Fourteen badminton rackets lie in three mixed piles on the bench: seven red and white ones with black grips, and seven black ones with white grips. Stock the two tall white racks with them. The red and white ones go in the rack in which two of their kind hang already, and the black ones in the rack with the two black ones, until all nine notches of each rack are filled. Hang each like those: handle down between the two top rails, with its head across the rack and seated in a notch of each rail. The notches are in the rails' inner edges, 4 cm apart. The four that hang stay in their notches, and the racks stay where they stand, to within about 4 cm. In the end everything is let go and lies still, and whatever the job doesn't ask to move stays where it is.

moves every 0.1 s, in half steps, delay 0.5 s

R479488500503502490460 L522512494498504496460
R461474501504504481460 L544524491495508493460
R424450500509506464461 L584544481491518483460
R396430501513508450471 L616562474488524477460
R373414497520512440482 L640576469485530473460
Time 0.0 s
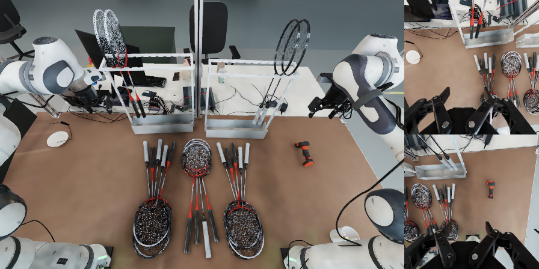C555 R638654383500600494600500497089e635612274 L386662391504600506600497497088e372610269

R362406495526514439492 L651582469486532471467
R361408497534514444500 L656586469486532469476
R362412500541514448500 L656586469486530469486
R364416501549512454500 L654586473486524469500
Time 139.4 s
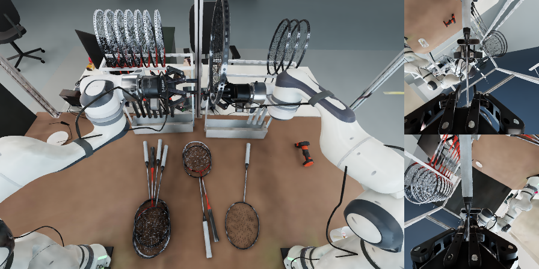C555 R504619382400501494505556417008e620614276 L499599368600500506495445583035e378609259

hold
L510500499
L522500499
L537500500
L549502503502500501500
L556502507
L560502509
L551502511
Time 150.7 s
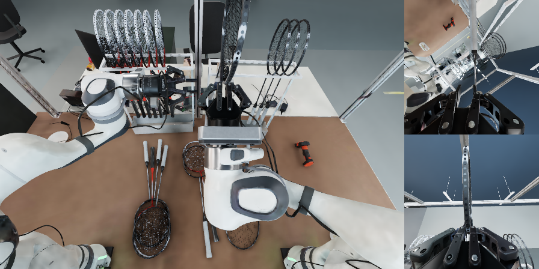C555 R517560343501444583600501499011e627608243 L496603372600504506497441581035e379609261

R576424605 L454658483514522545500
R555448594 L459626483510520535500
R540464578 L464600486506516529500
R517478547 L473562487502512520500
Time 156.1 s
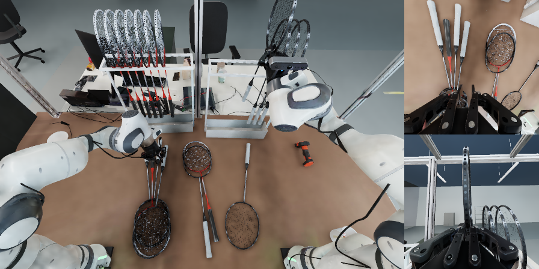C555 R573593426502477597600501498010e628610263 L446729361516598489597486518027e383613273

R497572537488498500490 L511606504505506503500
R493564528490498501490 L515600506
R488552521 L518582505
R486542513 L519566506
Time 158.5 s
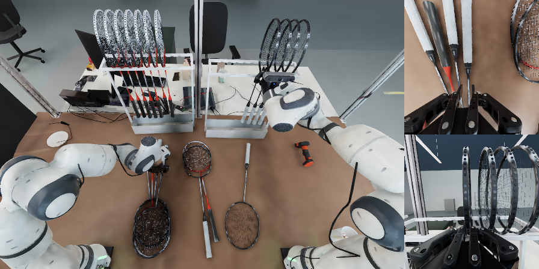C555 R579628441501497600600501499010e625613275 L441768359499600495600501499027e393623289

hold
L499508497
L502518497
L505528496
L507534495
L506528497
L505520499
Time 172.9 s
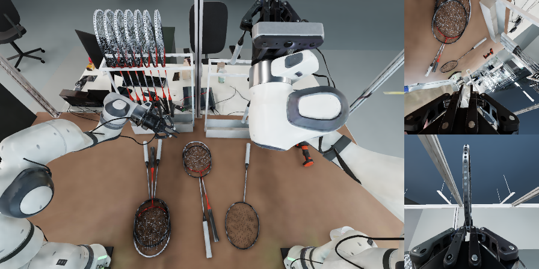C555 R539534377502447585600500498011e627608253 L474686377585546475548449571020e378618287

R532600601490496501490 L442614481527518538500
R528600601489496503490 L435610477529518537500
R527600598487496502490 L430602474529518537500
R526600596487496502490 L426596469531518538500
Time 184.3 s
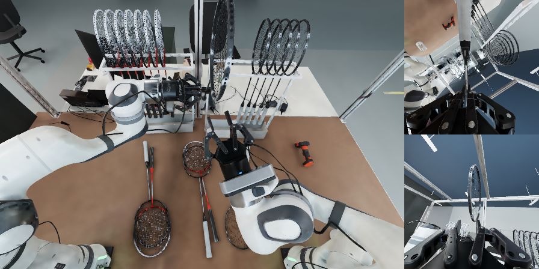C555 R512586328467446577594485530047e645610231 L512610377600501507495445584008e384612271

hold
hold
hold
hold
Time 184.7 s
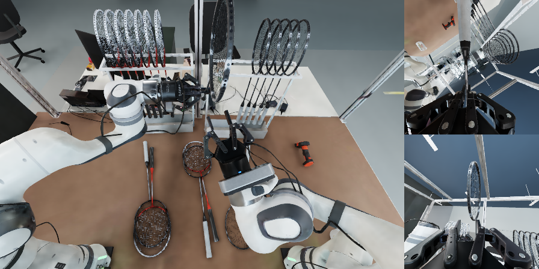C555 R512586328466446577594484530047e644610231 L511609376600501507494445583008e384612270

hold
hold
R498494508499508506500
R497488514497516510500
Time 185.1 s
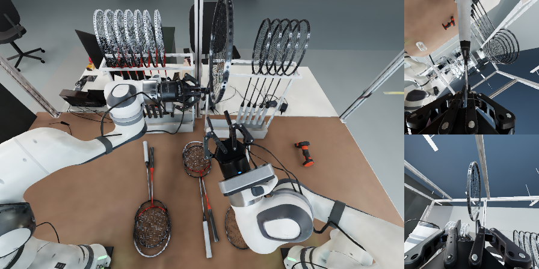C555 R512586328466446577594484530047e644610231 L511610376600501507495444583009e384612270

R492480526494528519500
R488478537492536526500
R484474553490538526500
R481470570489536524500
R485472574490528517500
R490474570491520511500
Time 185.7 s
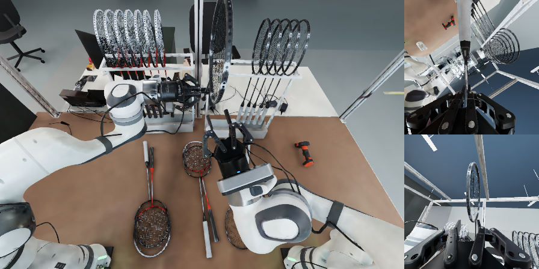C555 R512585328470445578595486527047e642610232 L511609375600501507495444583009e384612270

R497486546493512508500
R502494524494508506500
R505500507495506504460
R507504500496506502460
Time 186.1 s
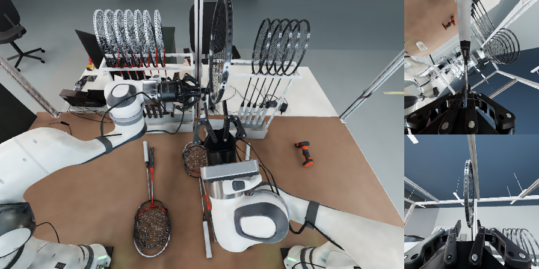C555 R510579334488444582599497512047e632608239 L511609375600501507495444583009e384612270

R508506498496506502460
R508508498496506502467
R508508498496506502478
R504508498497504501488
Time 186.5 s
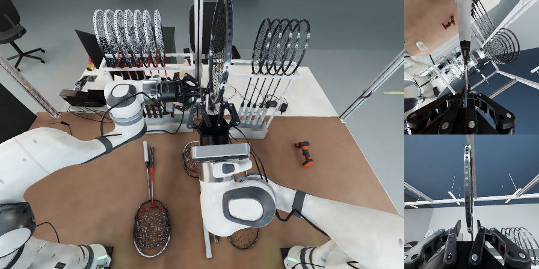C555 R508576341494445583600501508045e626608244 L511609375600501507495444583009e384612270

R501506498497502501490 L497500501500500500526
R501506498497500501490 L494498503500500500526
R511482501499502502490 L469498501500500500525
R519454504 L446502497500500500515
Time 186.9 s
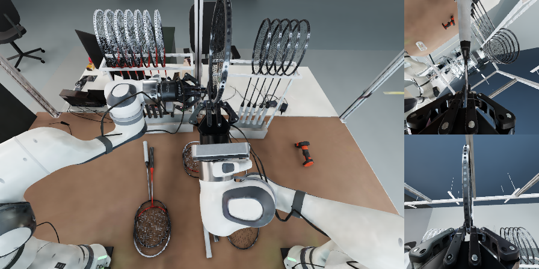C555 R509576341495445584600501507012e626608244 L511609376600501506495444583009e384612270

R535410511504502500490 L408530487502508504506
R549376514505504499490 L380558473508514509500
R558348519506502497490 L411610458515528518500
R564334521505502496490 L456652447521538524500
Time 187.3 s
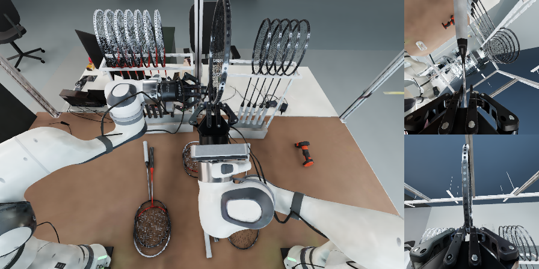C555 R509577341497447585600502505011e626608245 L511609376600500506495444583024e383612270

R565334532505500496490 L507680439524546527500
R563338543505500496490 L541690440525552526500
R556356567505500496490 L555690448524552527500
R551372589503498495490 L559684458525550528500
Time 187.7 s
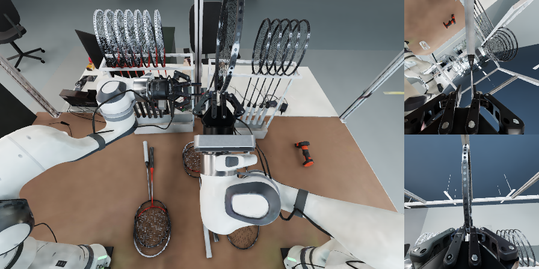C555 R513566342500446584600503502011e626608245 L501611376600499500500442581034e381612270

R540398608501498494490 L556666467523542529500
R527418622501498494490 L553652472522534531500
R515444607500496496490 L540620479517524526500
R503460592500496496490 L532594484515518522500
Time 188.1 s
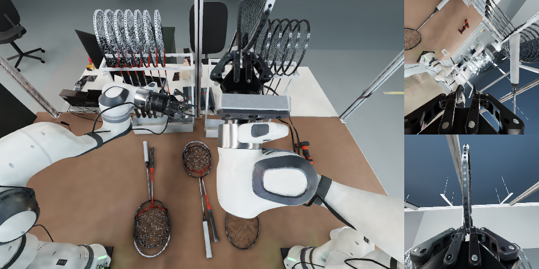C555 R524542346503444583600503499011e629608245 L499635368597513479524434571034e381614276

R495474557500496496490 L520558493512510516500
R490478529500496496490 L512534500509504512500
R491482511502494497490 L506520501507500508500
R494484503503494495490 L504514500505500507500
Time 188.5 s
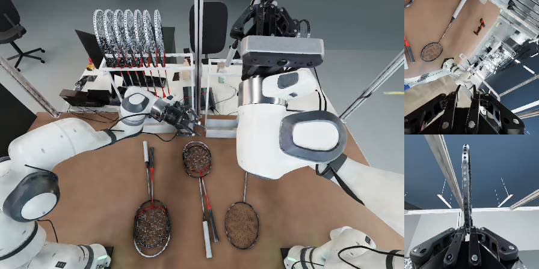C555 R532528361504444583600503497011e627608250 L506660363588529461547433557034e384620288

R497486501503494495490 L504516500505500507500
R497488501503496495490 L505518499505500507500
R501490503 L505514499503498506500
R502494504 L505510499
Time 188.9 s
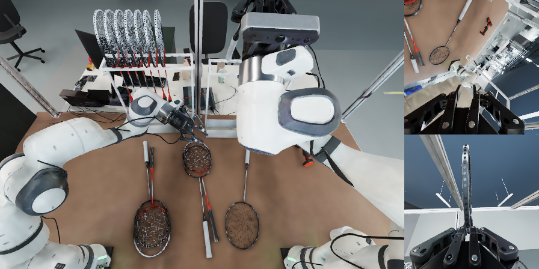C555 R533526370504445583600503497011e622609255 L509667361584534457554433551034e387623292

R501496503 L503506499
L500504500
hold
hold
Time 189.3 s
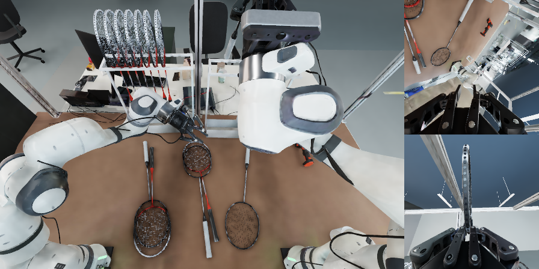C555 R532525369502444583600502498011e622609256 L509668362583536458555433550034e387623292

hold
hold
hold
hold
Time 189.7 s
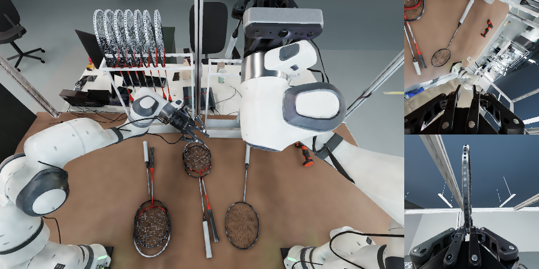C555 R532524370501444583600501499011e622609256 L510669362583538458556433550034e387623292

hold
hold
hold
hold
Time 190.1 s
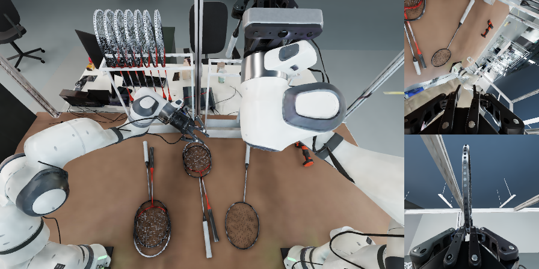C555 R532524370501443582600500499011e622609256 L510669362583538458556434550034e387623292

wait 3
R503520511 L502512492501502505490
R508540523497498501490 L505526487503502511490
R513568542 L512548475506504522493
R523588557495498501490 L518564469507504527500
R530602572492498502490 L523584460510504535500
R538608579490498501490 L524596454511504541500
R542610588488498500490 L523606451512504544500
R545612595486498501490 L522610450514506545500
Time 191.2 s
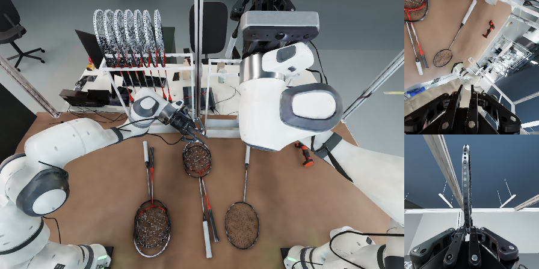C555 R532526371501444583600500499011e622609256 L510672361581541458558435549024e388623292

R545612602484498500490 L516614452515508546500
R544612604483498502490 L512616454515508546500
R543612603483498502490 L510616455515510546500
R541612602480498502490 L507618456516510544500
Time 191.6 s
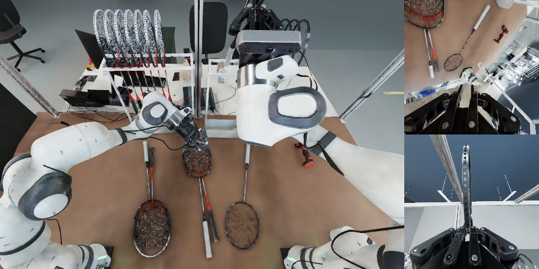C555 R534540383501447585600500499011e623609257 L513684354570558458571445544024e391623290

R541612597480498502490 L503616454520510541500
R542612596477498503490 L500616452523510541500
R544614592475498504490 L493614448527510538500
R546616589472498505490 L487610446530510536500
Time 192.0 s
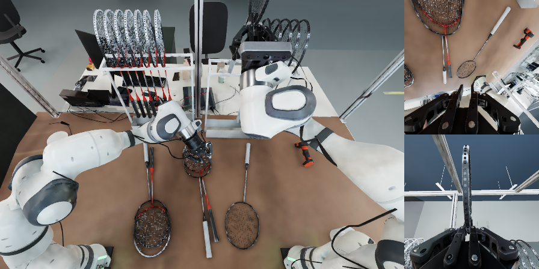C555 R540557399501454589600500499011e623610261 L515701345551576461585461536024e397624289

R547618587469500505490 L479608444534510533500
R546616584469500505490 L473604443538510531500
R543614578469500505490 L471602446536510525500
R539612573471500506490 L467600449535510523500
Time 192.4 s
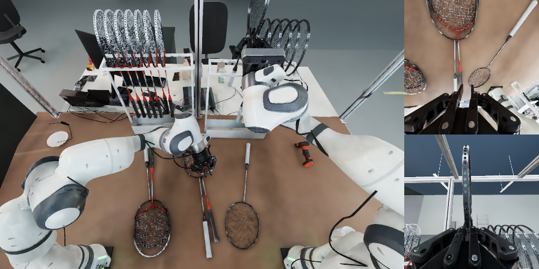C555 R545574415500463593600499499011e621611266 L515719337530590467594479527024e403626287

R534606561474500506490 L467596461530508517500
R529602551475500504490 L471594470524506514500
R523598541476500505490 L478594483516502509500
R521594532479502504490 L486596492510500506500
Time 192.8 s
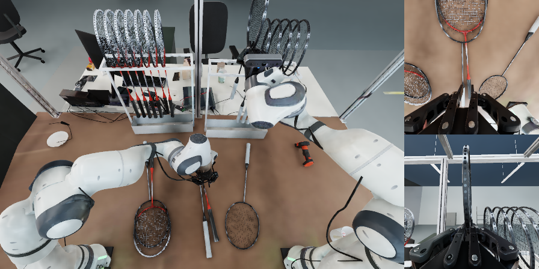C555 R552592428500476597600498500011e620613272 L513736328511598482598492519024e408626283

R519584523484502504490 L494594499506500501500
R517578514486502504490 L501592503
R514566503490500506490 L503576502
R513554498493500505490 L505560503
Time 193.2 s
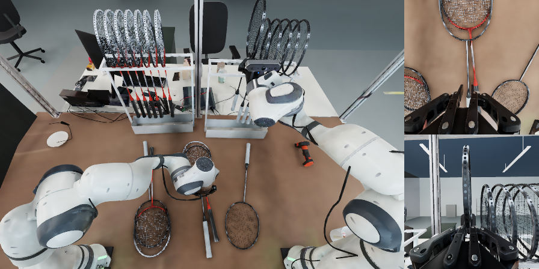C555 R557610438500489599600499500011e619615277 L509751321501600497599499513024e412627280

R512532495495500504490 L506538501
R511516493 L508520502
R511504493 L508508502
R511502493 L510504503
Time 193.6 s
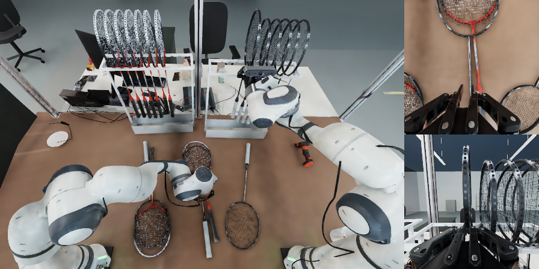C555 R558623442500496600600499500011e618616280 L507763320500600500599500512024e416630282

R511502493 L508504502
R511502493 L508504502
R509502492 L508504502
R509500492 L506504501
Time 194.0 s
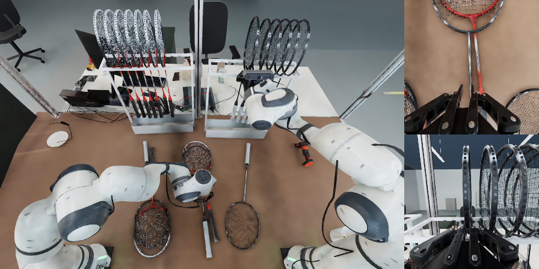C555 R558628443500498600600499500011e618617281 L506769320500600500599500512024e417633284

R507500492 L506504501
R506500494 L505504503
R503498495 L503504502
hold
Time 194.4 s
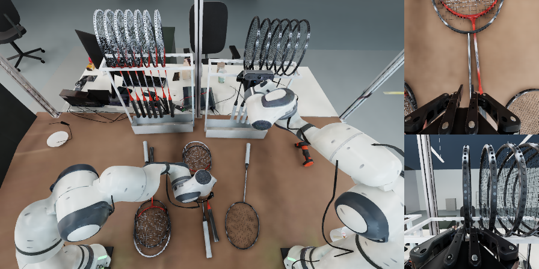C555 R559628443500498600600500500011e618617281 L507769320500600501599500513024e418633283

hold
hold
hold
hold
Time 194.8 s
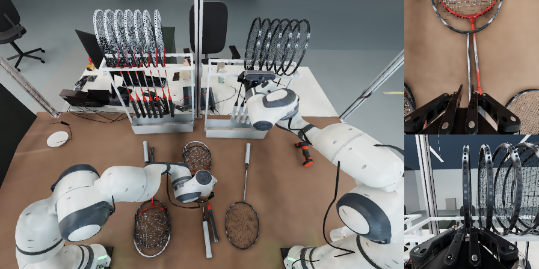C555 R560628442500499600600501500011e619616280 L507769320500600501599500513024e418633284

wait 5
L500510504
L500522512
L500532516499498502500
L502538520
L505532515
L508522509
L509510505
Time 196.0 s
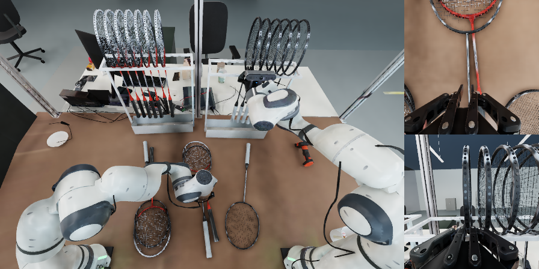C555 R560628441500499600600501500011e619616279 L508770321500600501599500513024e418634284

L507504504
L505500503
L503502502
hold
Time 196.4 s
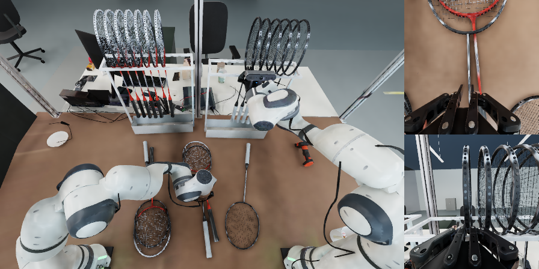C555 R560628441500499600600501500011e619616279 L507774323499600501599501513024e420636286

hold
hold
hold
hold
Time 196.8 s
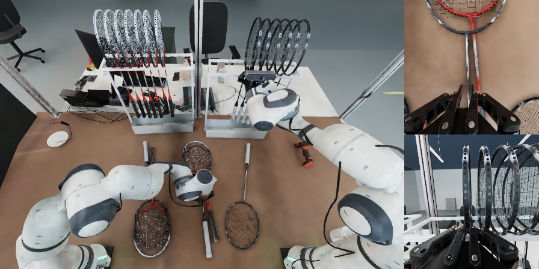C555 R560628441500499600600501500011e619616279 L508775323499600501599501513024e420637286

hold
hold
hold
R499500502500500500518 L500506500
R499500502500500500518 L500512500
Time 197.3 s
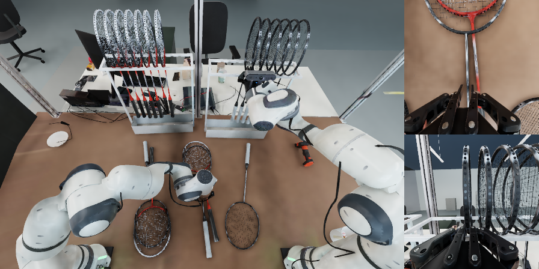C555 R560628441500499600600501500011e619616279 L508775323499600501599501514024e421638286

R500500493500500500518 L500518500
R499500481500500500508 L500522500
R501502466 L499524502
R504504452 L501524503
R509504432 L500518504
R514504416 L500510504
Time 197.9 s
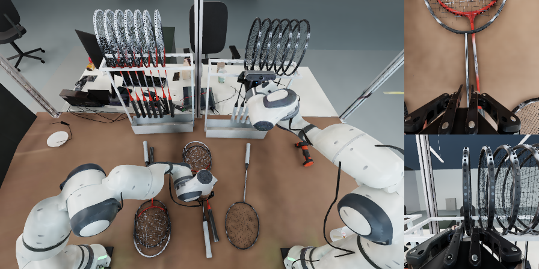C555 R560628441500498600600501500024e619616279 L508776323499600501599501514024e421638287

R515504401 L500504504
R515504389501506503500 L498504503
R514504383503506502518 L498504503500500500476
R510502381506504501518 L498504503500500500476
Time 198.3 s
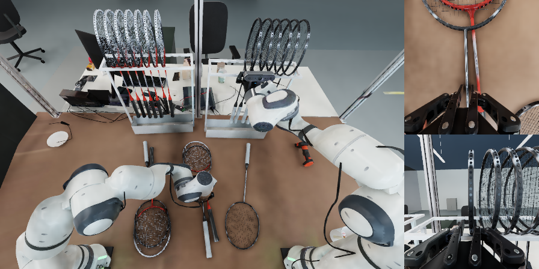C555 R558627439499498600600500501029e619615278 L508779323499600500599501513024e422640287

R507500382509504500515 L496504502500500500479
R504498385512504500506 L495504501500500500489
R497494388514504499500 L495480501500500500492
R493490392516504500500 L495456501500500500493
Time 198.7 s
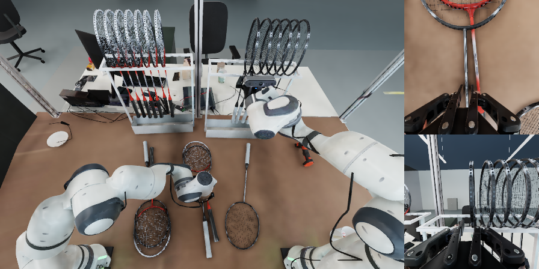C555 R556626429498498600600500502030e622612270 L508779323499600500599501513023e422640288

R490488397519504499500 L495408501502502501493
R488486401519504499500 L494362499503504499493
R489486402519502499500 L486318501504516498493
R489486402519502499500 L474294501506526494493
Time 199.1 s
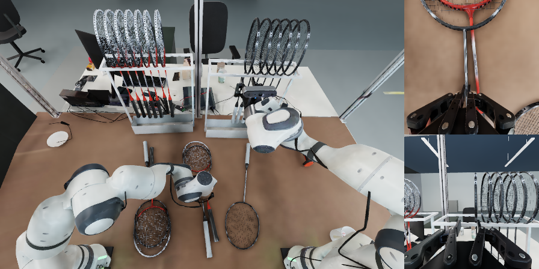C555 R553624415498493600600498502047e626609261 L508779323500600501599500514008e422640288

R494486402522502499500 L456288505508540491493
R495486400522502499500 L441294503511550488493
R499488401520500498500 L431304504513558485493
R502488400520500498500 L427312502514562483493
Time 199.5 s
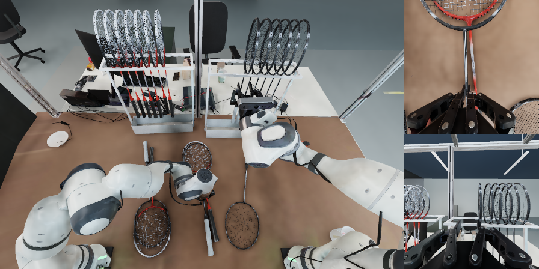C555 R547621402497484599600497502047e629608254 L510772326502600502599498514008e419637287

R507488398520500498500 L428316505517564482493
R510488398520500498500 L431320509519566479493
R511490396520498498500 L439322514524564474493
R513490397521498496500 L445324519526560471493
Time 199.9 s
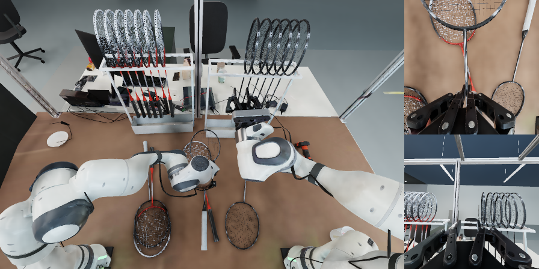C555 R541617389496474596600495503047e631608248 L510742331510599507599490495008e407624280

R515490398521498496500 L453328526530556468493
R516490399518498497500 L460330530531552467493
R513490401517496498500 L467332538532548463493
R510488402515494497500 L472334544533544459493
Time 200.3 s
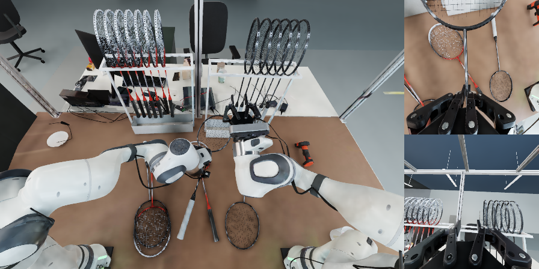C555 R537613375493465593600492504047e634608243 L504715337524597510591481464008e393614269

R508486405515494497500 L480334551535542455493
R505484406514494496500 L489332556534538453493
R501484409513492498500 L499330559535538451493
R499482409511492497500 L507328560534536448493
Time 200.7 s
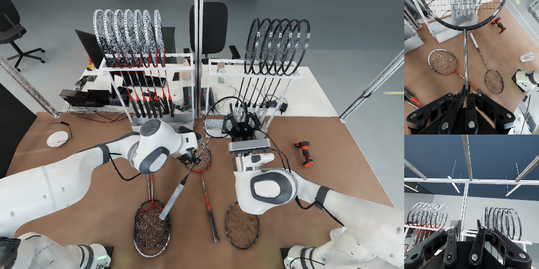C555 R534610361489457590599489506047e638609237 L499689345543589513574473438008e385609257

R497482413509492496500 L516328557537538447493
R493480415506492497500 L519328555539540448493
R491480419505490496500 L529336551542542450493
R487482421503490495500 L537342549547540451493
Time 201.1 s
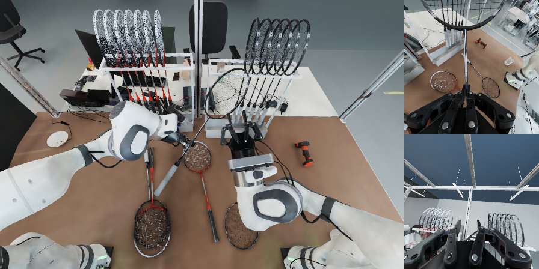C555 R530607348484451586599488512047e642610232 L495666356564575517554472421008e380608252

R482480430500490496500 L546358540552538454493
R478478437500488496500 L551368531557538457493
R472470461500490496500 L555384520561534461493
R465460480499490495500 L558394512565532463493
